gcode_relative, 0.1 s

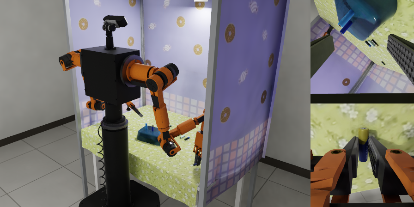R 270 -424 37, -16 6 -99, -34 -94 0, 13. L 424 182 136, 0 -87 -50, 72 34 -60, 71. Camera -993 -1146 938, 72 60 -34, 64 -77 0

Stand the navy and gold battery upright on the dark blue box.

T1 G91 G1 X0.0 Y0.0 Z0.0 A0.0 B0.0 C0.0 S11.4
T2 G91 G1 X0.0 Y0.0 Z0.0 A0.0 B0.0 C0.0 S72.6
